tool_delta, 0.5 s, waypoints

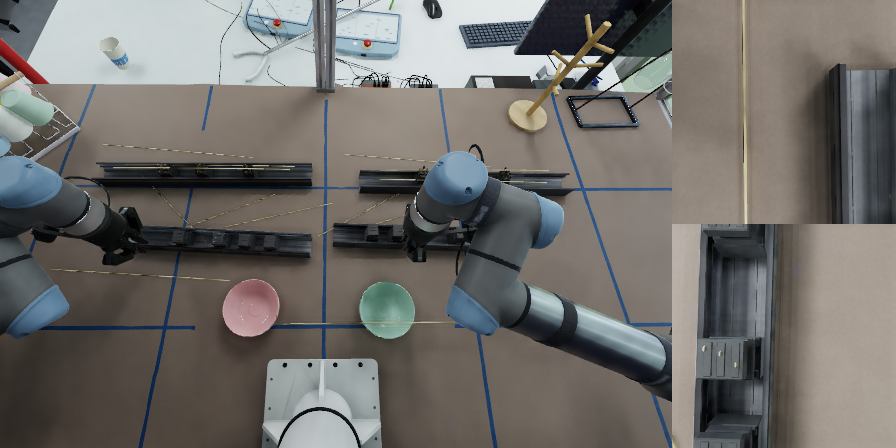R 185 676 217, 1 100 -1, 0 -1 -100, 19. L -451 694 213, -1 100 0, 5 0 100, 19. Camera 808, 2 93 37, 100 -2 0

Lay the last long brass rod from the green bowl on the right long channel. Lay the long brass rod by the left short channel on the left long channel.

R392648493500499499500 L533449517500500500499
